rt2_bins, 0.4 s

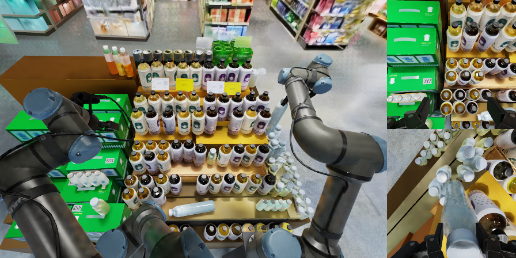R 741 -564 542, 12 12 -98, -70 71 0, 52. L 377 371 705, 47 -1 -88, 2 -100 3, 88. Camera -76 28 1259, 64 -2 -77, -1 -100 2

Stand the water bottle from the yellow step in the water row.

0 127 128 109 128 128 128 221 128 128 128 128 128 128 0
